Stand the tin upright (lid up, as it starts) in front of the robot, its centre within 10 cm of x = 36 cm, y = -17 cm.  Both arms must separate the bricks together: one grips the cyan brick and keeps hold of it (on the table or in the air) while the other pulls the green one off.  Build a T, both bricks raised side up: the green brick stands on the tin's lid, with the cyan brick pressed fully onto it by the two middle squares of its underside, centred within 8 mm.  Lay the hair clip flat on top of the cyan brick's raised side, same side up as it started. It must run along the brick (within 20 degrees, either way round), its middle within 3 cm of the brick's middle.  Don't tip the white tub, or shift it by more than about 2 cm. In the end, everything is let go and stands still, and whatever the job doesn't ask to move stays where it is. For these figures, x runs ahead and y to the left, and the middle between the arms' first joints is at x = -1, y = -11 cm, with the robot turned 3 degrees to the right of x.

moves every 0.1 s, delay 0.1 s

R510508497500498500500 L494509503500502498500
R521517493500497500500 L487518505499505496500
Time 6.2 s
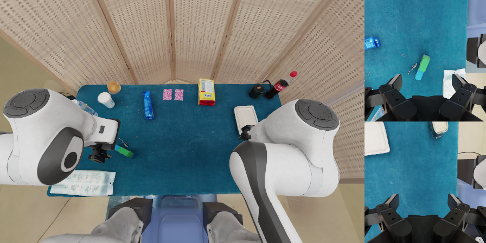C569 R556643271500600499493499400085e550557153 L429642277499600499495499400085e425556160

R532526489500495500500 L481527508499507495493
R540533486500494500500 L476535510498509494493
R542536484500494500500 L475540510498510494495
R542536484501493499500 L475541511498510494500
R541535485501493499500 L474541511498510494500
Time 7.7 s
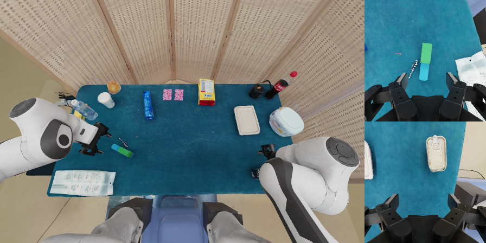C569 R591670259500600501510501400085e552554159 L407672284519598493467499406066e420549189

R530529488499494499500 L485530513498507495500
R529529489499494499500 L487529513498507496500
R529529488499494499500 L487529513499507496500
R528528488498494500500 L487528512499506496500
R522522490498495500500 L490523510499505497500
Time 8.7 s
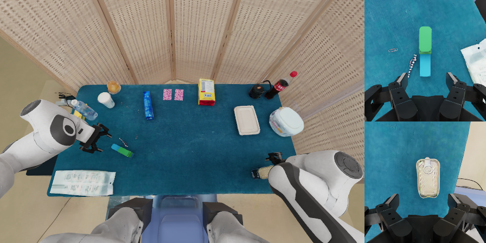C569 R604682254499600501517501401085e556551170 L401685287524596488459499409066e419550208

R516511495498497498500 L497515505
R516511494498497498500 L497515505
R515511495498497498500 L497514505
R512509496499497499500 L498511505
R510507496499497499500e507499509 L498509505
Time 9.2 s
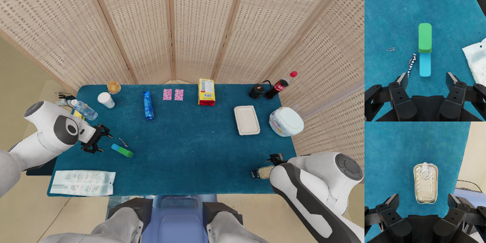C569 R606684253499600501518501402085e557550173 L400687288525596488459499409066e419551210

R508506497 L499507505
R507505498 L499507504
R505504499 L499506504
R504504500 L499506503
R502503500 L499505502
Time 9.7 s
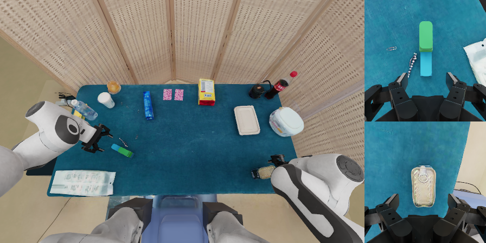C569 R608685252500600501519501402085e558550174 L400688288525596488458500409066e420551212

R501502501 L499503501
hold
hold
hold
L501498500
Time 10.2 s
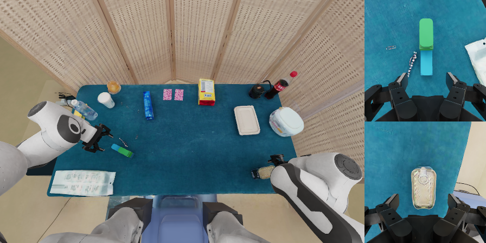C569 R608685252500600500520500402085e559550176 L400689289525596488458500409066e420552215

L501498500
L501498499
L501499499
L501499499
L501499499
L501499499
R500506499 L504509498
R500513499 L507520496
R499523499 L510534494
R498533498 L512547492
R497531498 L510543492
R497530498 L509542493
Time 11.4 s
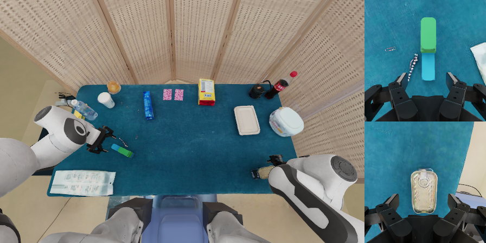C569 R609691252501600501520501402085e561550181 L403698288526596489459501409066e421553219

R497528499499499501500 L508540494
R497524500 L506533496
R497522500 L504528497
R497518499 L502521497
R497514499 L501515499
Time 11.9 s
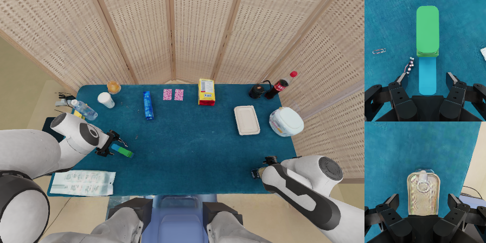C569 R609698252501600500522500402085e564549191 L405708286525596488458500409066e423556228

R497510499 L501510500
R498507500 L500507500
R498505500 L500506501
R498504500 L500505501
R498504500500501501460 L500505500500501500460
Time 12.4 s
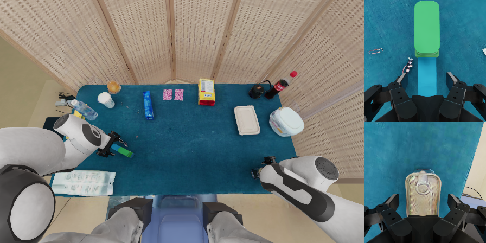C569 R609700252501600500522500402085e565550194 L406710286525596488458500409066e423557230

R497503500500501501460 L499504500500500500460
R498503500500501501460 L498502500500500500460
R498503500500501501460 L498501501500500500460
R499502500500500501460 L499499501500500500460
R499501500500500500460 L500499501500500500463
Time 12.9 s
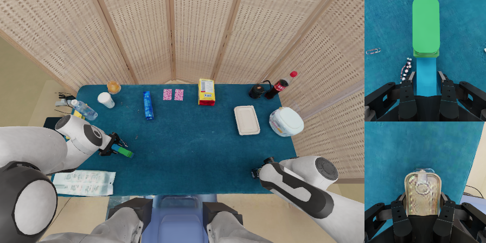C569 R608700252500600500521500402052e565550195 L405711286525596488458500409029e423558231

R499501499499500500460 L500499501500500500471
R499501499499500500460 L501499500500500500471
R499501499499500500460 L500499500500500500471
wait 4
R498488499 L501489500
R498476500 L501478500
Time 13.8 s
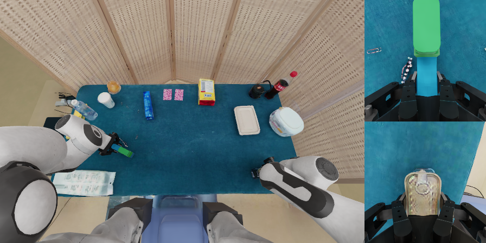C569 R608700252500600500522500402052e564550193 L405711287524596488457500410029e423557229

R485469504 L510471500500497500490
R474464510 L520465498499493499490
R474464513503503499490 L523468496499492499490
R468470514503503499490 L531477493499491499490
R463477513503503499490 L537485490499489499490
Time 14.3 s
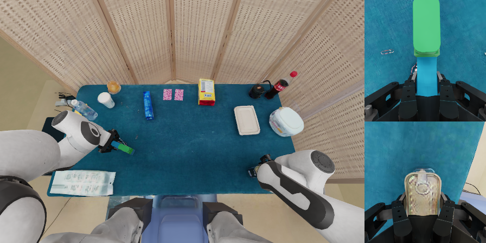C569 R599695256500600498522498402052e562549188 L410703289525596491463501407029e423555224

R457482513502503499490 L542491489498488499490
R465485510502503499490 L536494491499490500490
R463485512502503500490 L536495494500489500490
R462485513502504500490 L536496495500487500490
R458484516502505500490 L539496495500486500490
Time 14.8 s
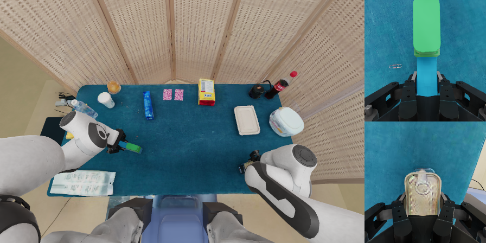C569 R587694260500600498522498402052e559549185 L420702289527596492473500404029e425553221

R464485513502504500490 L533496495500488500490
R463485514502504500490 L534495495501488500490
R462485514502505501490 L535495495501487500490
R457485516502505501490 L538495495501486500490
R465485513502504501490 L532495494500488501490
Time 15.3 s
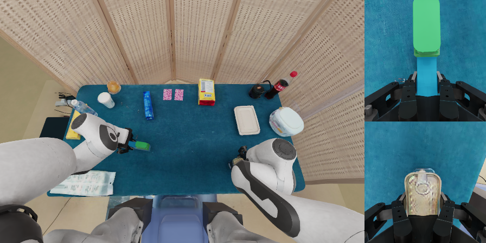C569 R570693265501600498520498402052e557549186 L433702289528596496487500401029e428553220

R464485515502504500490 L533495494500488501490
R463485516502505500490 L534495494500487500490
R459485519502505500490 L537495495501486500490
R467485518502504500490 L531495494501489500490
R466486520501504500490 L528495494501489500490
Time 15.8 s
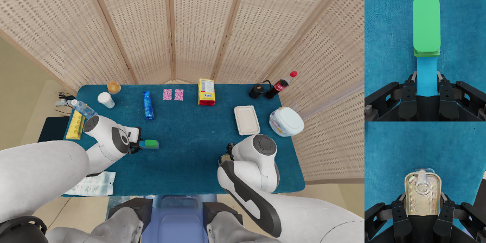C569 R557693269501600499519499402052e556549187 L443702290528596499498500400029e431552219

R465488521501505500490 L525495494500489500490
R460489523500505500490 L525495494500489500490
R467489520500504500490 L521495494500491500490
R465489521500504500490 L515495494500494501490
R464489521500505500490 L508496493501496501490
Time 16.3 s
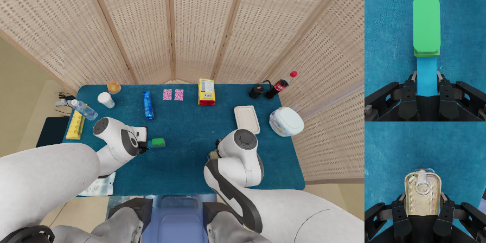C569 R544692274501600500518500402052e553549191 L451702290528596501507499400029e433553218

R459489523500505500490 L504496494501496501490
R466489520500504500490 L503496493500497500490
R464489521500504500490 L503496493
R463488522500505501490 L504496493
R458488524500505501490 L503496494
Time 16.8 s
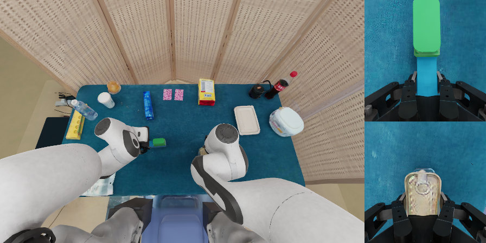C569 R529692279501600500516500401052e549549198 L452702289528596502509499400029e433552218

R465488521500505501490 L502496495
R463488521500505500490 L501497497
R462488522500505500490 L499498499
R458487524500505500490
R465487521500504500490 L498501502
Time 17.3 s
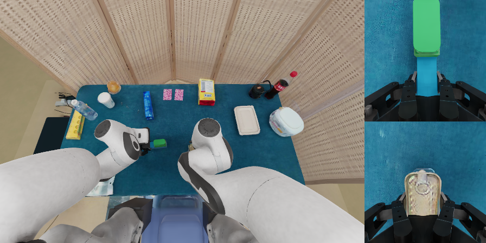C569 R516692283500600500515500401052e546550204 L452701288528596502510500400029e433552216

R464488522500504500490 L499501502
R465489522500504500490
R467489522500505500490
R469488521500504500490
R476488519500504499490
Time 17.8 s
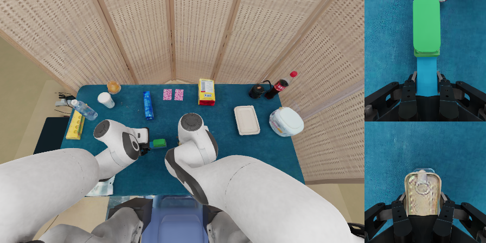C569 R501693288500600499513499401052e541552211 L452701288528596503510500401029e432552216

R484492517500504499490
R491495515501503499490
R496496513501503499490
R498496513501503499490
R497495513502503499490
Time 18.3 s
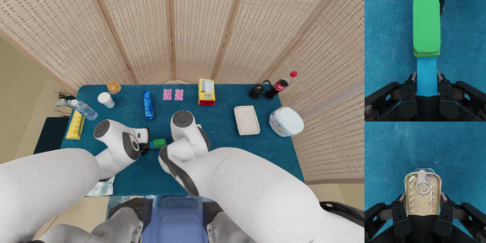C569 R498696289500600497512497401052e539554216 L452701288528596503510500401029e432552216

R496495514503502500490
R496494515503502500490
R496493515504502500490 L500502500
R497491515504502500490 L500502500
R498488515504502500490
